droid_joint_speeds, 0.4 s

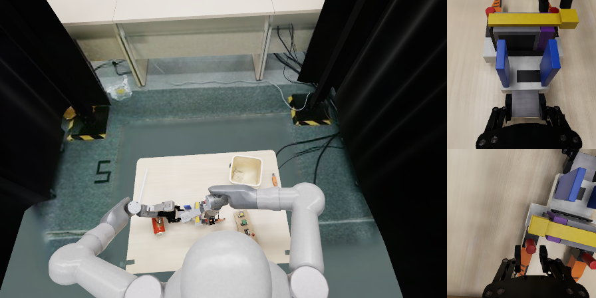R joints 79 13 -105 -93 41 51 38, 310 76 73, -8 24 -97, 96 27 -2, 26. L joints -72 61 120 -78 -49 -24 -47, 351 212 27, 1 -77 -63, -100 -1 1, 36. Camera 48 -8 1299, 46 -1 -89, -6 -100 -2

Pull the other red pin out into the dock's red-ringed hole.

[-0.01, -0.04, -0.06, 0.06, 0.06, -0.05, -0.07, 0.62, 0.00, 0.00, 0.00, 0.00, 0.00, 0.00, 0.00, 1.00]
